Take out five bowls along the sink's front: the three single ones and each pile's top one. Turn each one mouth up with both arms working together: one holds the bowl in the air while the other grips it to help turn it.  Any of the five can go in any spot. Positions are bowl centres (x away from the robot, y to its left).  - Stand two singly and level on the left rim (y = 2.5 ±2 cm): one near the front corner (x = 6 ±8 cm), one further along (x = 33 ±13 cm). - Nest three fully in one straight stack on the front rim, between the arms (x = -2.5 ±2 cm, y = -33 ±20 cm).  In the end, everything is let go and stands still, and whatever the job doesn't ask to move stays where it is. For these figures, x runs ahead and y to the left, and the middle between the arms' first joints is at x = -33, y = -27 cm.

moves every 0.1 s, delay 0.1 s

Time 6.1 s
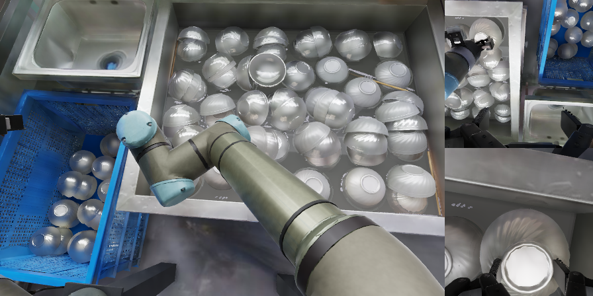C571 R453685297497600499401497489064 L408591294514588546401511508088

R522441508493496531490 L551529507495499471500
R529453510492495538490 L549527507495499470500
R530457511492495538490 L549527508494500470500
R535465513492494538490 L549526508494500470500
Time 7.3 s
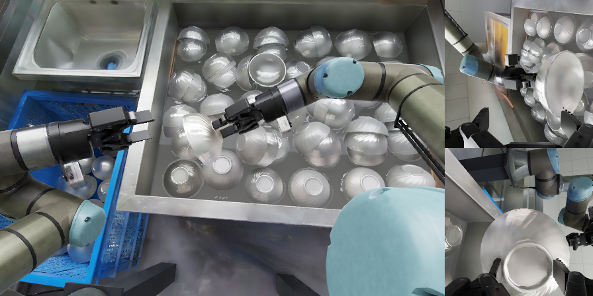C571 R489647311408523467478403494064 L460618303587535535464593496088

R541491517497498515490 L552522512497500483500
R528494511498499507490 L545517511498500489500
R512497504 L531510509499500496500
R505500502 L521507507
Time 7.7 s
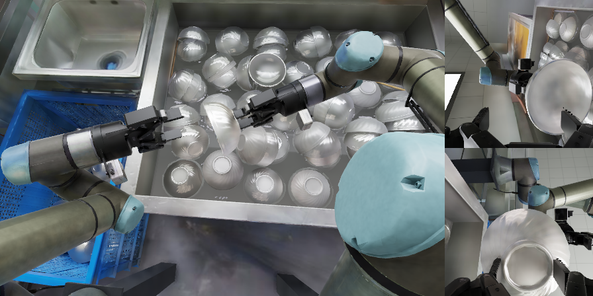C571 R502643317407507465493400497064 L478624307592519534482598493088

L509503504
L504502502
hold
hold
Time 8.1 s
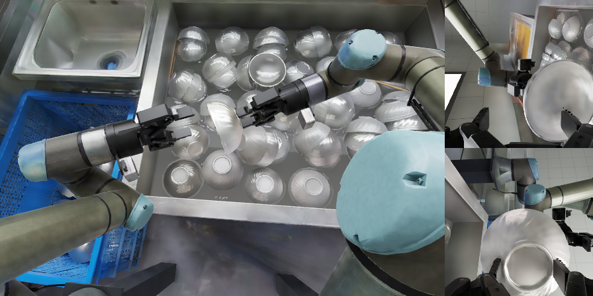C571 R502644317407507465493400498064 L480625308592519534482598493088

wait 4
L507502502500499500460
L513504504500499500460
L523507507500500500460
L527508509500500500462
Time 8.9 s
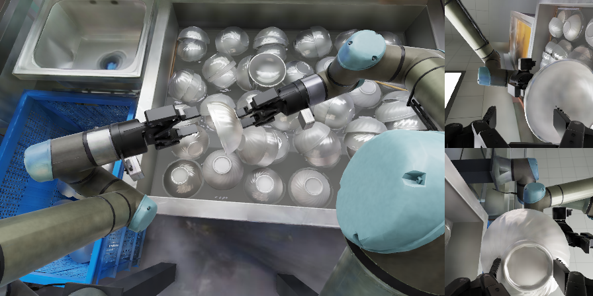C571 R502644317407507465493400498064 L484626310592519535482598493057

L525506508500500500477
L518504506500500500487
L508502503500500500463
L504502501500500500466
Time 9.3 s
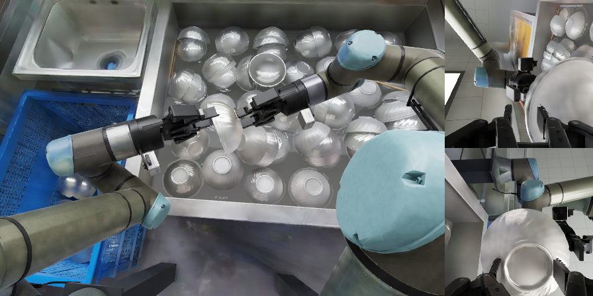C571 R502644317407507465493400498064 L491628312592519535482598493034

L501501500500500500466
L501501499500501500481
L501499499500501500493
L501499499500500500493
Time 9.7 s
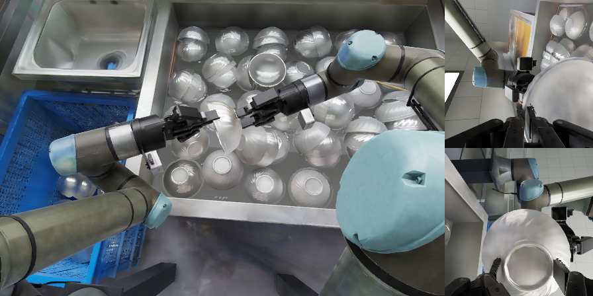C571 R502644317407507465493400498064 L491628313592519535482598493007

L501499499500500500493
L501498499
hold
hold
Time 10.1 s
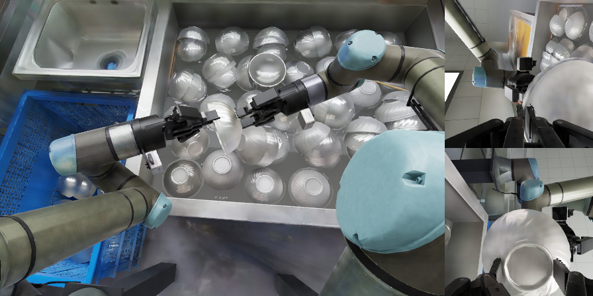C571 R502644317407507465493400498064 L491628313592520535482598493007

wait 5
R500499500499500502490 L501497500500500501494
R500498500499500504490 L502495500499500503494
R500496501498500508490 L505492501498500507494
R501494501497500510490 L507489501497500510493
R501492501495500513490 L509487503496500514494
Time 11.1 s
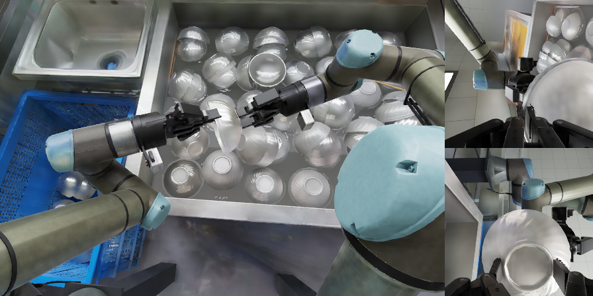C571 R502643317406498465502400500064 L492626313590527534474596490007

R502491501494500515490 L510485503495501515494
R502492501494500515523 L511486504495501515494
R502493501495500514523 L510488503495500513494
R509498502498500506523 L491491497496500511493
